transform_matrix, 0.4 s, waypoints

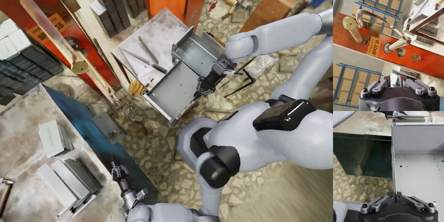R 275 54 313, -6 64 -76, 99 14 4, 3. L 304 542 242, 97 -14 -19, -23 -29 -93, 19. Camera 206 278 1048, 14 -11 -98, -62 -78 0
right matrix: -0.133 0.989 -0.064 0.275 0.751 0.142 0.644 0.054 0.646 0.038 -0.762 0.313; gripper: 0.003
left matrix: -0.074 -0.229 0.971 0.304 -0.946 -0.291 -0.141 0.542 0.315 -0.929 -0.195 0.242; gripper: 0.019

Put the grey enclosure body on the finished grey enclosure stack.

right matrix: -0.085 0.995 -0.042 0.339 0.726 0.091 0.682 -0.088 0.683 0.028 -0.730 0.337; gripper: 0.000
left matrix: 0.095 -0.115 0.989 0.439 -0.988 -0.134 0.079 0.598 0.124 -0.984 -0.127 0.182; gripper: 0.020
